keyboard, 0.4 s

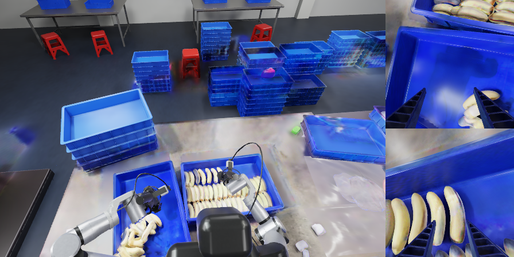R 194 1177 716, -15 68 71, 97 22 -1, 47. L -203 1041 490, 24 81 54, 48 39 -79, 74. Camera 1253, -1 71 70, 100 1 0

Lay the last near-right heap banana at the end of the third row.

R> a21 r60 s39 z28
